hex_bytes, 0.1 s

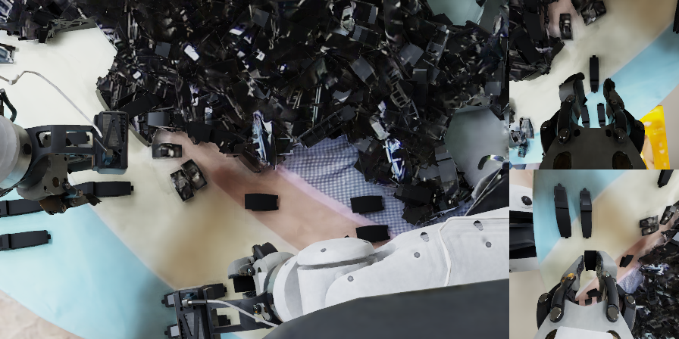R -7 938 99, -38 91 15, -17 -22 96, 22. L -213 944 227, 42 91 2, 6 0 -100, 31. Camera 990, 0 97 25, 100 0 0

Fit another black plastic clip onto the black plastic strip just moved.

81A7E5811800800800FFF7F7807802800800800BB3
